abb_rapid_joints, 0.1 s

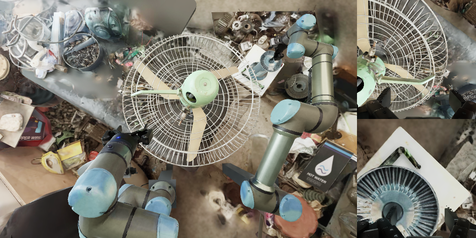R joints 73 -20 32 -103 -90 69, 879 -430 -41, 0 0 -100, 100 9 0, 75. L joints 73 -126 112 -103 -83 -15, 373 366 421, 46 0 -89, -2 100 -1, 87. Camera 340 212 1006, 10 -1 -99, -2 -100 1
T_ROB_R: MoveAbsJ [73.1,-19.8,32.4,-102.8,-90.5,68.6], vmax, fine, tool0;
T_ROB_R: g_MoveTo 74.6;
T_ROB_L: MoveAbsJ [73.5,-125.9,111.7,-102.8,-83.2,-15.2], vmax, fine, tool0;
T_ROB_L: g_MoveTo 87.5;

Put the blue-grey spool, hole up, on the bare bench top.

T_ROB_R: MoveAbsJ [73.1,-18.7,32.9,-104.3,-90.5,68.7], vmax, fine, tool0;
T_ROB_R: g_MoveTo 74.7;
